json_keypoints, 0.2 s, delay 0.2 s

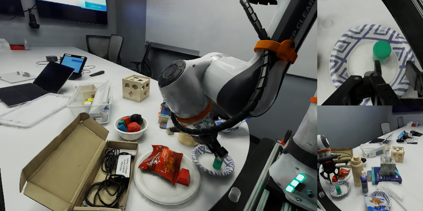R 209 118 94, -22 -56 -80, -92 38 -2, 38. Camera 81 547 444, 62 -65 -44, -69 -72 8
{"arm": {"points": [235.1, 185.1, 190.5, 236.2, 107.2, 94.7, 182.2, 129.5, 93.7]}}

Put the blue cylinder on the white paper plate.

{"arm": {"points": [288.8, 198.1, 240.0, 289.8, 126.7, 139.2, 237.2, 153.3, 137.1]}}
